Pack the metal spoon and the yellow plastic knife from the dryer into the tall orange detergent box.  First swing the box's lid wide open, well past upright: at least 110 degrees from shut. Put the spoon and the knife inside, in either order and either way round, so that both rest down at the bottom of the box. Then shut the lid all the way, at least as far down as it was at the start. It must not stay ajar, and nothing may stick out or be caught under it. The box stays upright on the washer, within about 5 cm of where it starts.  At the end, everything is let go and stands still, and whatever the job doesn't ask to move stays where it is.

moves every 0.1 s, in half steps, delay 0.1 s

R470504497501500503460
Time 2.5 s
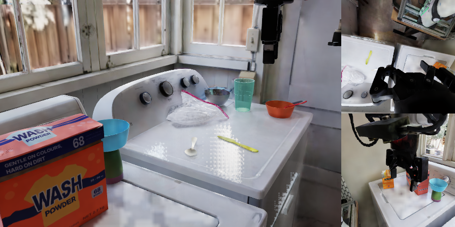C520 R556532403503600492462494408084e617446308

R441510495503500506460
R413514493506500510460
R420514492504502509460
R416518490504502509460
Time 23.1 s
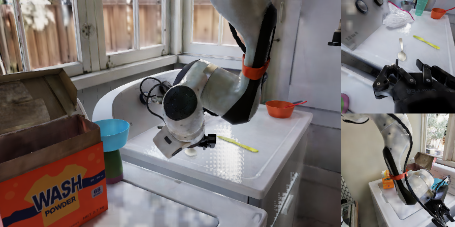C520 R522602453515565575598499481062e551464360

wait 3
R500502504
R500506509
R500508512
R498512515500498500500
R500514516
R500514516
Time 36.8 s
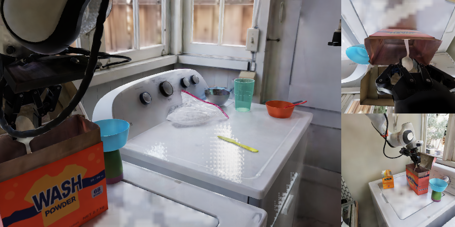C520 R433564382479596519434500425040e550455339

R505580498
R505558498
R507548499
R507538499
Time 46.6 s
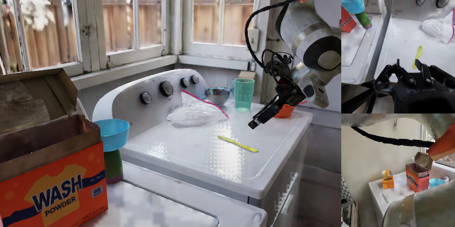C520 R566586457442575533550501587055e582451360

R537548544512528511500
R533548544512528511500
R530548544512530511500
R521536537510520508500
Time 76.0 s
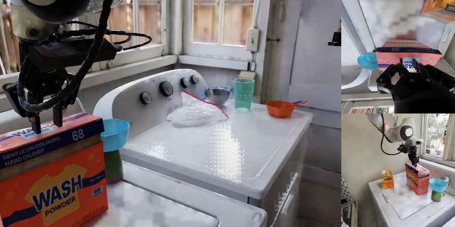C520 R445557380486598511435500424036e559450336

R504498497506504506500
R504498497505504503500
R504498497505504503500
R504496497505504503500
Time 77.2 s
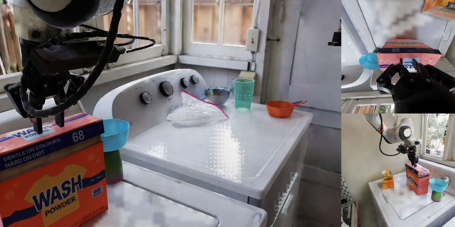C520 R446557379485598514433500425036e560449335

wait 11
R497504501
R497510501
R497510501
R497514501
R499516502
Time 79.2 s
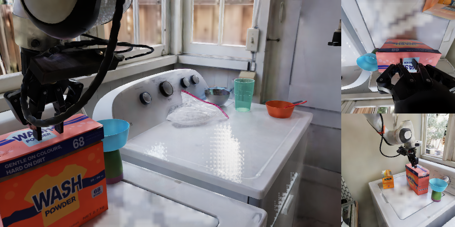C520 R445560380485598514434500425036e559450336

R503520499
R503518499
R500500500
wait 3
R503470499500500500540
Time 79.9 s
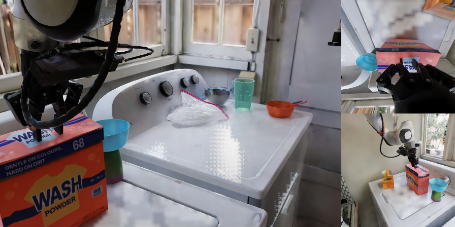C520 R445560380485598514434500425036e559450336

R503440499500500500540
R517410494500500500540
R536388485499500497537
R554378477497500496528
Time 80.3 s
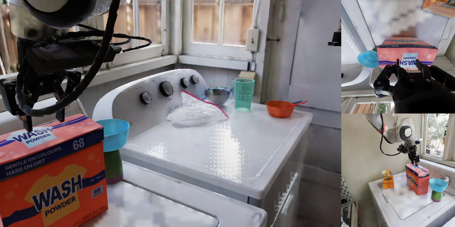C520 R445550381483597516433501425070e563448334

R565376470497500496519
R553412470495498497509
R541450472495498497500
R530486475493496496500
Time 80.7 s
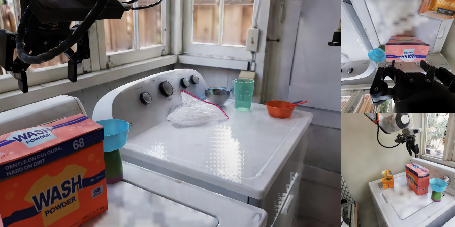C520 R449536380483597517433501426084e569445331

R523504479493496496500
R521506479493496496500
R519502483495498497500
R515498485
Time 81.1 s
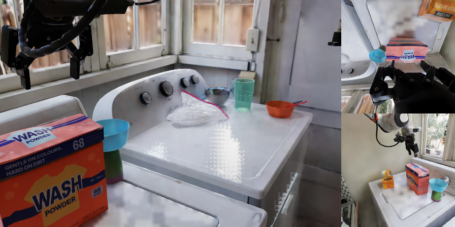C520 R450537378484598515433501426084e571444330

R513496489
R508494493
R506496497
hold
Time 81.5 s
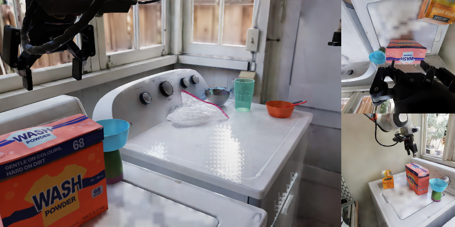C520 R452536377484598514433500425084e572444329

hold
R498502503
R498502503
R498502503
R496502503
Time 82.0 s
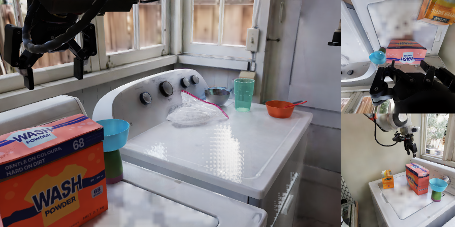C520 R452536377485598514433500425084e573444329

R496502503
R496502503
R496502503
R496502503
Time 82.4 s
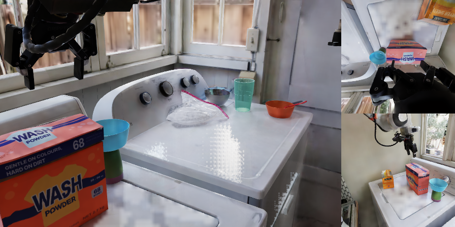C520 R453536377485598514433500426084e573444329

R495502502
R496502500
R496500500
R496500503
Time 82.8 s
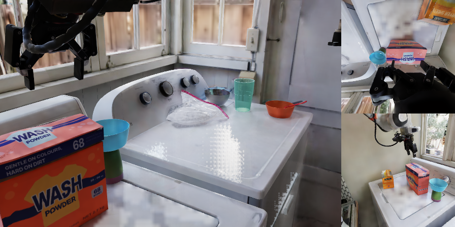C520 R452537377485598514433500425084e572444329

R496500503
R496500503
R496498503
R496498503
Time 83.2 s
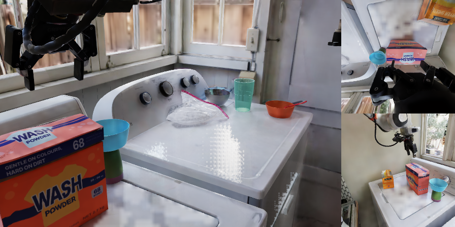C520 R452537377485598514433500425084e572444329

R496498503
R496498503
done
